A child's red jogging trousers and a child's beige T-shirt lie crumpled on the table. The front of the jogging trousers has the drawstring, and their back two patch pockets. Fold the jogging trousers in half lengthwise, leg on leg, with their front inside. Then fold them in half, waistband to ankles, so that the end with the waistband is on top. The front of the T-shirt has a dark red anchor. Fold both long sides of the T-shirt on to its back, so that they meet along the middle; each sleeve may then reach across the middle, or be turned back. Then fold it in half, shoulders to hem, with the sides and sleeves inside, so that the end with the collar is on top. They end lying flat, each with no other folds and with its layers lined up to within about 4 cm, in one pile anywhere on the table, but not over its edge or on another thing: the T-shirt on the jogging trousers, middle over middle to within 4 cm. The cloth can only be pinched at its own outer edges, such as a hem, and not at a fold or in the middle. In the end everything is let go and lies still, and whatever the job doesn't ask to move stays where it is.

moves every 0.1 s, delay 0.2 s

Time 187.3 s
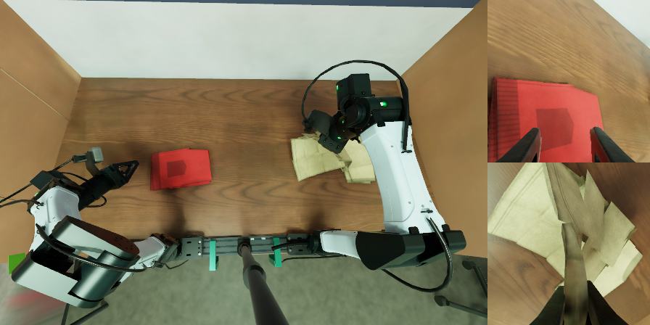C571 R572639315515597521552474582012 L417657299543551574579439496033

R482463508510477491490 L521487501504499512500
R483466504510477493490 L523487501507503507500
R482463501511476494490 L525487501510507503500
R480461498513476494490 L529488501512510500508
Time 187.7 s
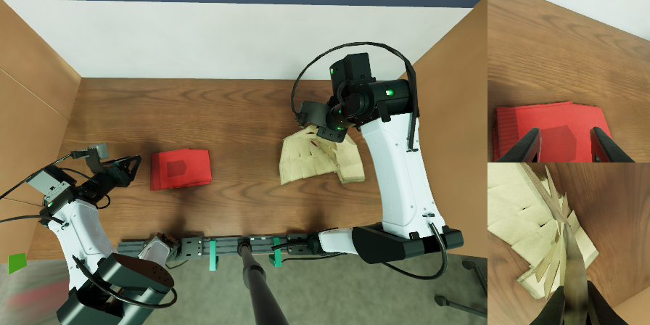C571 R565627319517593532529464589012 L423647301533549581590459488033

R479458496514475495490 L534485501514513499508
R477455495515475496490 L538482500516514498507
R477455495516475497490 L539483499516515498500
R475457495515475497490 L541484498514515496506
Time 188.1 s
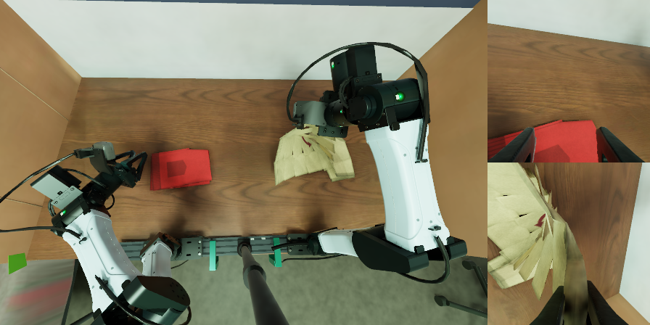C571 R560618320513589544505455589012 L430638301537538585592472473041

R475457494515475497490 L540485498513515495505
R475457494515475497490 L539487497511515495506
R475457493515474497490 L538489497509515494500
R474456492515474497490 L537490498509514494506
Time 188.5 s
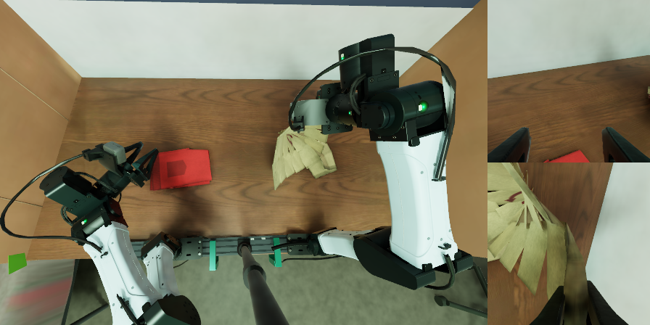C571 R553607320503582557483444581012 L442628301548519586588491453048

R474456492515474497490 L536491499508514494500
R480469493511481498490 L523501500499509491500
R487485495505488499490 L510510502492504490500
R492497496501494499490 L502514503491500492500
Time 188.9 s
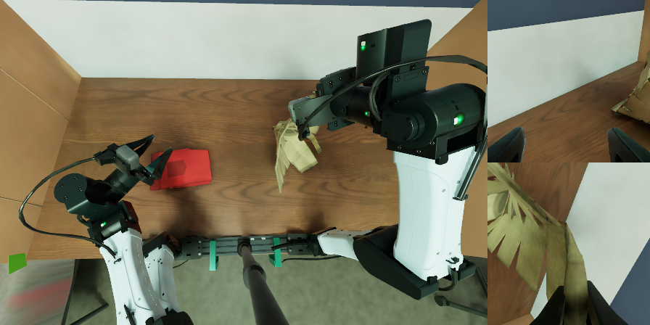C571 R547594319490573568463434565012 L454618300562504579578508438055

R494498497501496500490 L500514503493500494500
R495498498 L500514504494500495500
R495498498 L499514504494500495500
R496498498 L500509503496500496500
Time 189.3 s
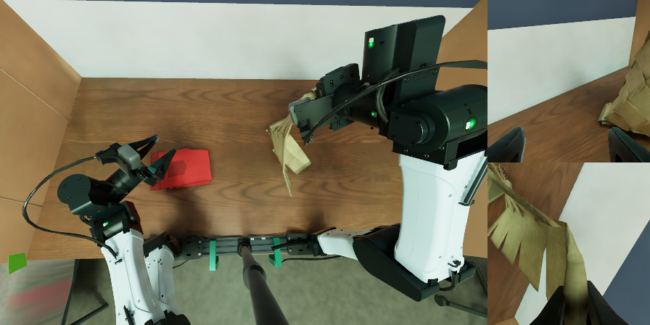C571 R545592319487571569458433561012 L456618300563503577577503437055

R498498498 L499506503498499498500
R499498499 L499504503
L498502502
L498501502
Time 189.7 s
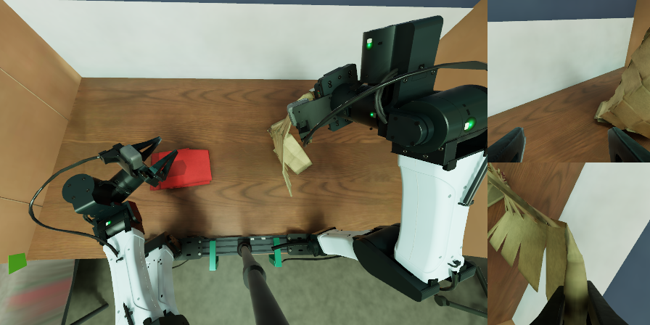C571 R544592319486571569457433561012 L456621300564504577577499436055

hold
hold
hold
hold
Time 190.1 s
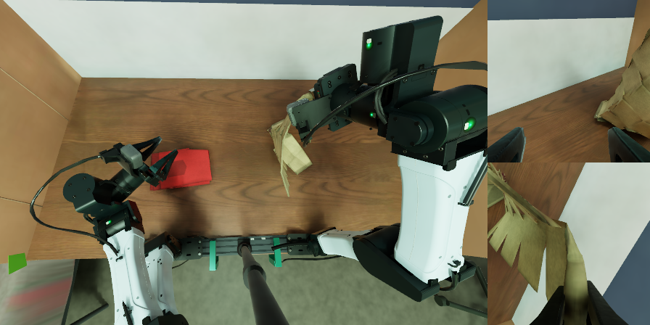C571 R544592319486571569457433561012 L456621300564504577577498436055

hold
hold
hold
hold
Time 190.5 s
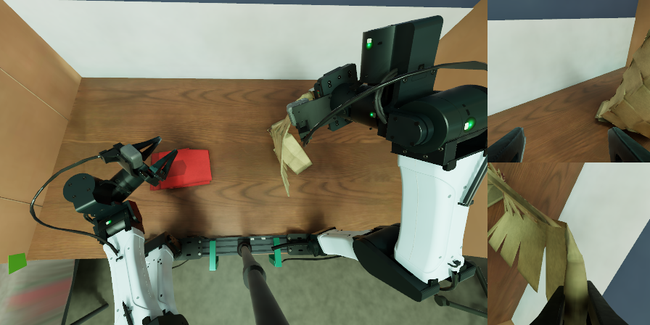C571 R544592319485571569457433561012 L456621300564504577577499436055

hold
hold
hold
hold
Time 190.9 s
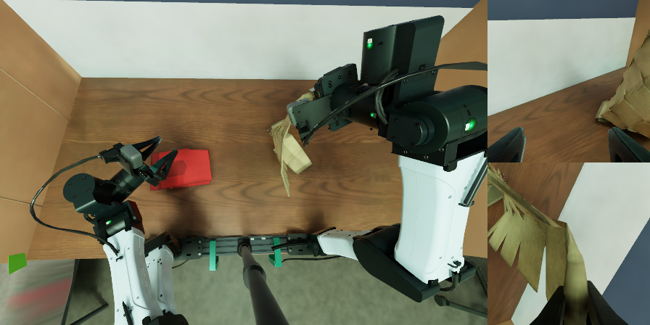C571 R544592319485571569457433560012 L456621300564504577577499436055

hold
hold
hold
hold
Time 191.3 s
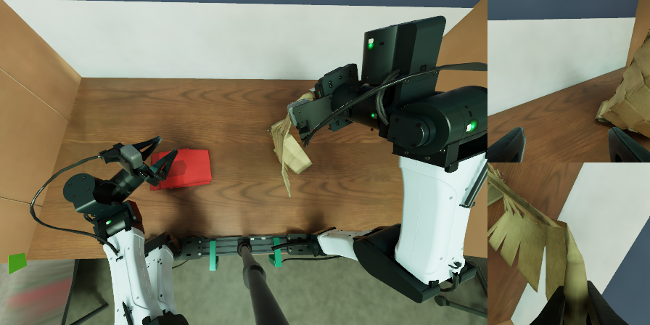C571 R544591318485571569457433560012 L456621300564504577577499436055

R496494513507501502490
R491487526514502504490
R494493521510502503490
R495497522509503503490
R494493529513504504490
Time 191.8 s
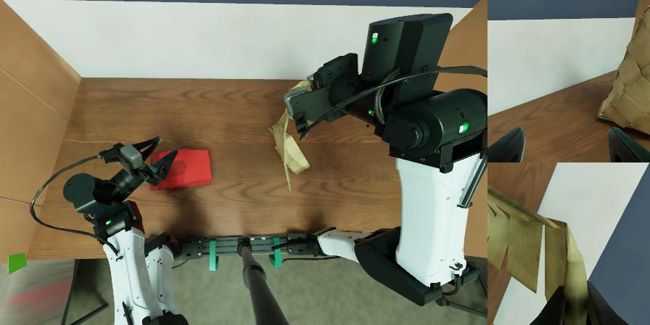C571 R541586324482561577460423551012 L456621300564504577577499436055

R496495522510504503490
R497497522509505503490
R495491528513505504490
R497494522510505504490
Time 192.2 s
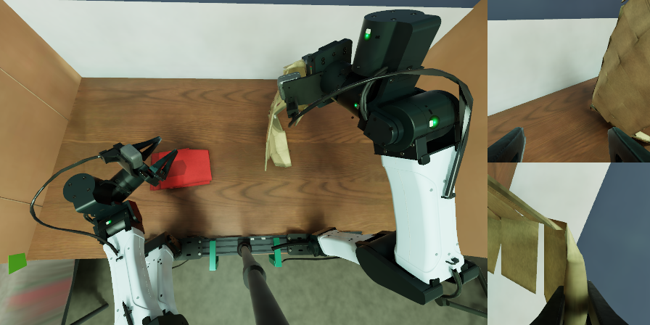C571 R538582333480546586465414538012 L456621300564504577577499436055

R498499522508505503490
R497498524509504503490
R496497525510504504490
R498507519503504502490
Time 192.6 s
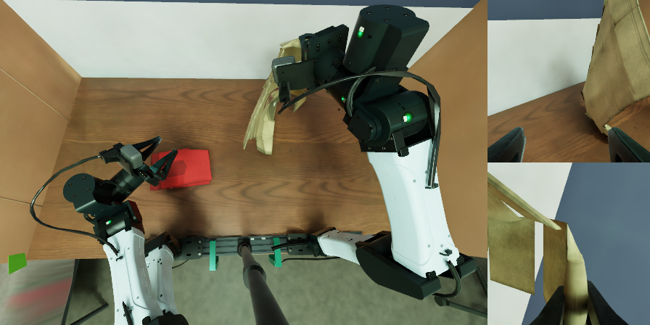C571 R535576341479529593470407522012 L456621300564504577577499436055

R498512519501504501490
R497511521502504501490
R497512522502504501490
R497516521500503500490
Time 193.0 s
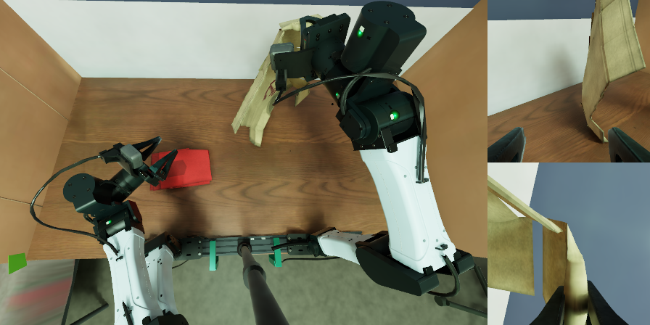C571 R534571345479516596475404511012 L456621300564504577577499436055

R497516520499503500490
R497515519499503500490
R498515519499503500490
R498514518500503500490
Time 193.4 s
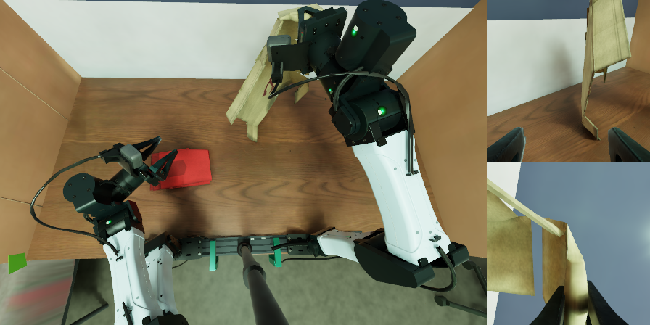C571 R533569348480510597477403506012 L456621300564504577577499436055

R498515517499503500490
R499518515497503499490
R499519513496503499490
R499518512496502499490
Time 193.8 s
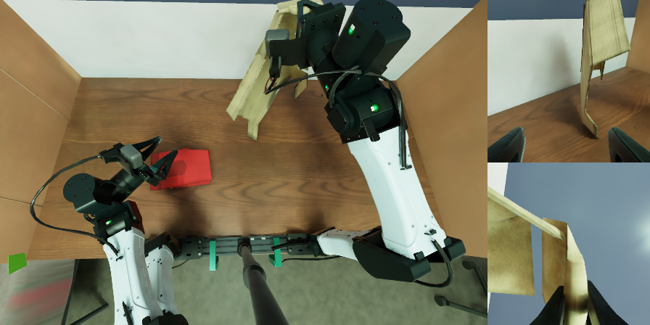C571 R532568351480506598478402502012 L456621300564504577577499436055

R500517511496502499490
R500517511496502499490
R500517511496502499490
R500516510497502499490
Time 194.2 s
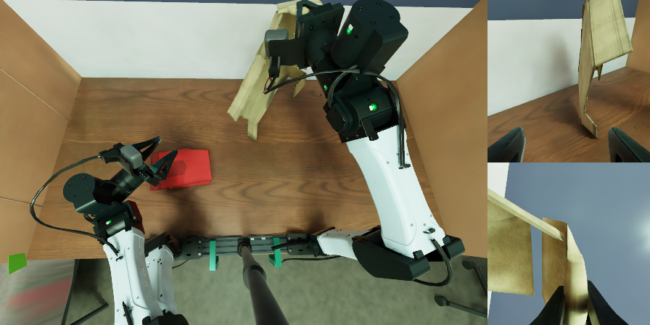C571 R532568351481506598478402502012 L456621300564504577577499436055

R501511506
R502504503
R502499500
R501498500
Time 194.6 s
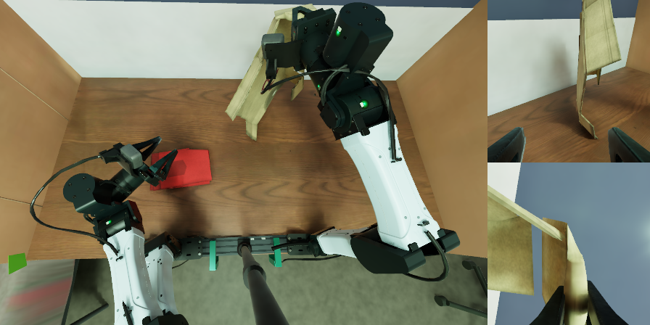C571 R532573354482510598477403505012 L456621300564504577577499436055

R501498500
hold
hold
hold
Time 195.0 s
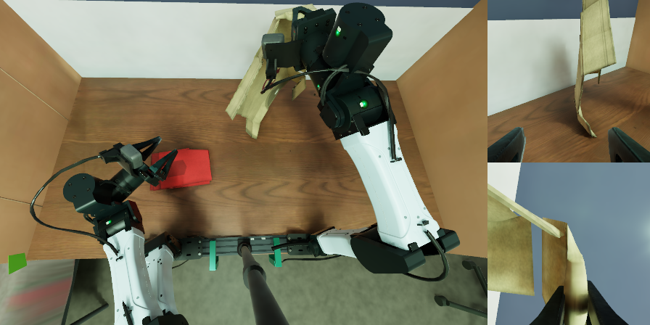C571 R532573354482510598477403505012 L456621300564504577577499436055

hold
hold
hold
hold
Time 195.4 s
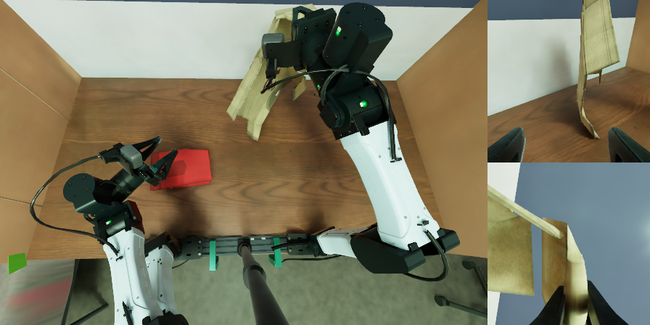C571 R532573354482510598477403505012 L456621300564504577577499436055

hold
hold
hold
hold
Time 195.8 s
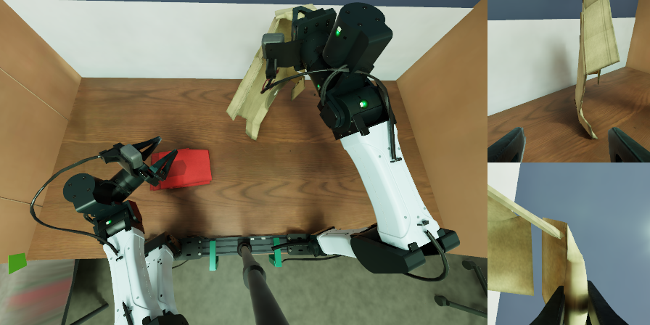C571 R532573354482510598477403505012 L456621300564504577577499436055

hold
hold
hold
hold
